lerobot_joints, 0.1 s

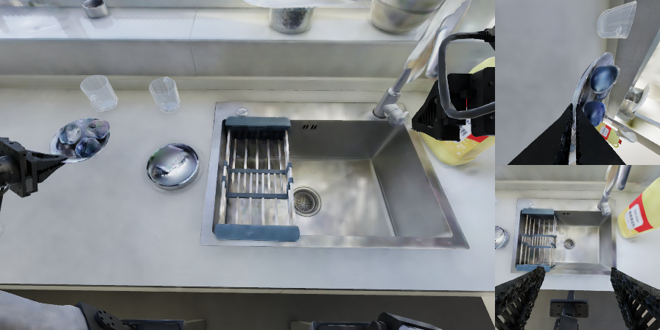R joints -13 76 100 -85 -6 -11, 270 -270 311, 49 1 -87, 0 -100 -1, 94. L joints 50 108 72 -40 50 -21, 345 432 92, 68 -39 -63, 57 -27 78, 6. Camera 55 1 548, 52 1 -85, 1 -100 0
{"right_j1.pos": -12.9, "right_j2.pos": 75.8, "right_j3.pos": 100.0, "right_j4.pos": -85.1, "right_j5.pos": -6.4, "right_j6.pos": -11.3, "right_grip.pos": 100, "left_j1.pos": 49.6, "left_j2.pos": 108.0, "left_j3.pos": 72.4, "left_j4.pos": -40.1, "left_j5.pos": 49.7, "left_j6.pos": -21.0, "left_grip.pos": 7}

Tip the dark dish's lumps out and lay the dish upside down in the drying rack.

{"right_j1.pos": -12.9, "right_j2.pos": 75.8, "right_j3.pos": 100.0, "right_j4.pos": -85.1, "right_j5.pos": -6.4, "right_j6.pos": -11.3, "right_grip.pos": 100, "left_j1.pos": 46.9, "left_j2.pos": 102.0, "left_j3.pos": 66.2, "left_j4.pos": -35.9, "left_j5.pos": 48.4, "left_j6.pos": -26.8, "left_grip.pos": 0}
